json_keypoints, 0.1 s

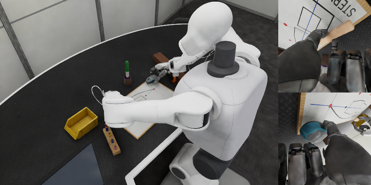R 501 -177 43, 13 48 -87, -93 36 6, 49, tips -56 -68 198, -54 -129 199, -28 -79 95, -8 -80 88, 11 -87 81. L 513 163 39, -2 -14 -99, 98 -19 0, 19, tips -46 86 188, -47 114 190, -26 85 90, -5 87 85, 13 92 75. Camera -201 729 1111, 47 -50 -73, -73 -68 0
{"right": {"points": [485.3, -235.3, 146.6, 533.5, -189.9, 40.7, 469.1, -165.1, 44.5], "thumb": [-56.5, -67.7, 198.1], "index": [-54.3, -128.7, 198.6], "middle": [-28.1, -78.8, 94.5], "ring": [-7.5, -80.3, 88.3], "little": [11.3, -86.5, 80.8]}, "left": {"points": [516.4, 179.0, 158.4, 532.5, 159.1, 39.5, 494.5, 166.4, 39.5], "thumb": [-46.0, 85.5, 188.0], "index": [-46.7, 114.5, 190.0], "middle": [-26.5, 84.7, 90.4], "ring": [-5.0, 87.2, 84.7], "little": [12.6, 92.4, 75.1]}}

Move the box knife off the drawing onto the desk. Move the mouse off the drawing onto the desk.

{"right": {"points": [533.5, -253.4, 145.4, 577.7, -207.5, 39.9, 526.4, -185.1, 43.0]}, "left": {"points": [555.3, 189.9, 156.3, 564.2, 172.7, 37.4, 544.3, 174.2, 37.4]}}
